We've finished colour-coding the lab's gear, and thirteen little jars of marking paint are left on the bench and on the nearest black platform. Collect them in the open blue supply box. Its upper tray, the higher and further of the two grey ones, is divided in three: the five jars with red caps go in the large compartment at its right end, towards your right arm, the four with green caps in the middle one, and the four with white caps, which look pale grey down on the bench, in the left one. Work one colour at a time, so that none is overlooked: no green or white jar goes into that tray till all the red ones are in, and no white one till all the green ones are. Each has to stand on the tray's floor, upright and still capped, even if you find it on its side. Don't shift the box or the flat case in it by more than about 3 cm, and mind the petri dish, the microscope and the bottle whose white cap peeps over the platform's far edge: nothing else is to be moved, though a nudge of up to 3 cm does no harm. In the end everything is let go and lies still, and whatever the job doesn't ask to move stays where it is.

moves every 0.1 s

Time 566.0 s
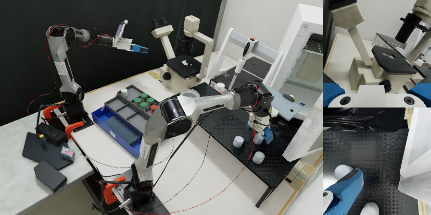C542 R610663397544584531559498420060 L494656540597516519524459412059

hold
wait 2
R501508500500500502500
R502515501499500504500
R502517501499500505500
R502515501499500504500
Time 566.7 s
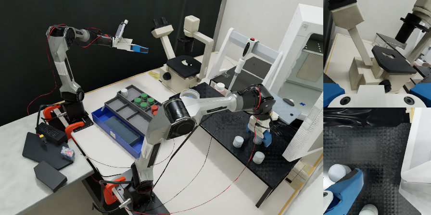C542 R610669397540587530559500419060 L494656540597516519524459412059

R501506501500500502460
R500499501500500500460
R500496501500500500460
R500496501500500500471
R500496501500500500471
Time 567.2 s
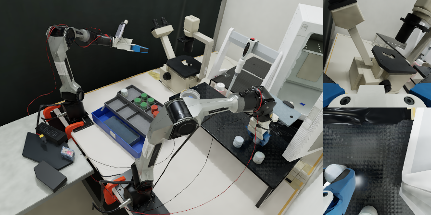C542 R610670397539587529559500419030 L494656540597516519524459412059

R500496501500500499471
R499488501501500498490
R498480501501500496490
R488475509501498495490
R478471518501497494490
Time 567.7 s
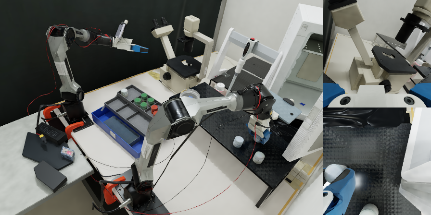C542 R609666398542586530560499420030 L494656540597516519524459412059

R474474522501496495490
R470483526501496498490
R468489527501495499490
R467493527500495499490
R466494527500494499490
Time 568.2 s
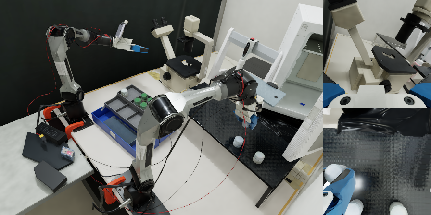C542 R598659409542584534566498425030 L494656540597516519524459412059

R466493529500494500490
R468493529501494500490
R467494529501494500490
R466495528501494500490
R466496527501494500490
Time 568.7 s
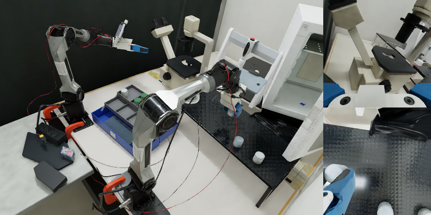C542 R585657423539583539573499431030 L494656540597516519524459412059

R466496527501494500490
R466496527501493500490
R467496527501493500490
R466497526501493500490
R465497526501494500490
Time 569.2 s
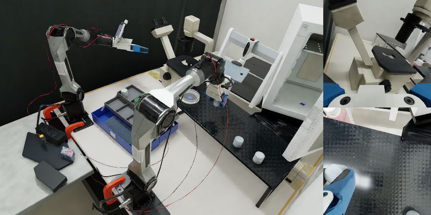C542 R571656435534583545580500440030 L494656540597516519524459412059

R466497525501494501490
R465497525501494501490
R465497525501493500490
R466496526501493500490
R466496526502494500490
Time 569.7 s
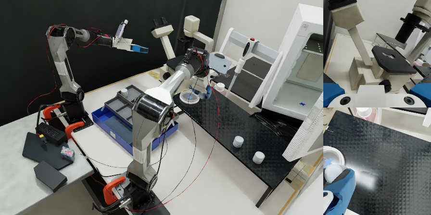C542 R557655446528583549586501448030 L494656540597516519524459412059

R466496526502494500490
R467497525501494500490
R466498526501493500490
R465499525501493500490
R465499524501494500490
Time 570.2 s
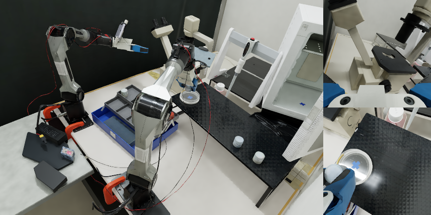C542 R542655456523582552590502457030 L494656540597516519524459412059

R464501523501494500490
R464502523501494500490
R464503522501494500490
R464504523500494500490
R464505523501494500490
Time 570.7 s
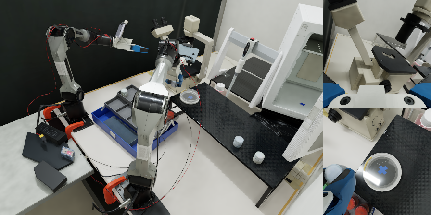C542 R526657465517583554594503466030 L494656540597516519524459412059

R464505523501495500490
R464507522500495500490
R463507523501495500490
R464507521501495500490
R463508521501495500490
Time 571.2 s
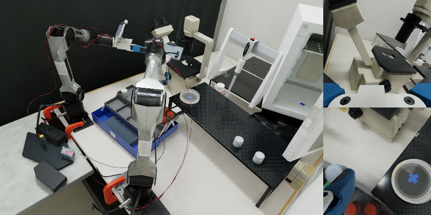C542 R511662473512584553596503474030 L494656540597516519524459412059

R463507522502495499490
R463507522502495499490
R462507522502495499490
R462508522502495499490
R463508521502495499490
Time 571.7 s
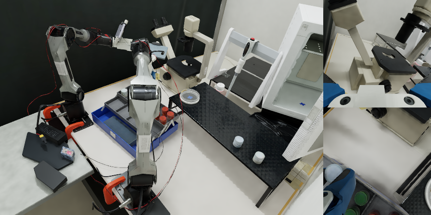C542 R495667480509584553598501481030 L494656540597516519524459412059

R462508521502495499490
R462508522502496499490
R462508521503496499490
R464513519502497499490
R468515517501497499490
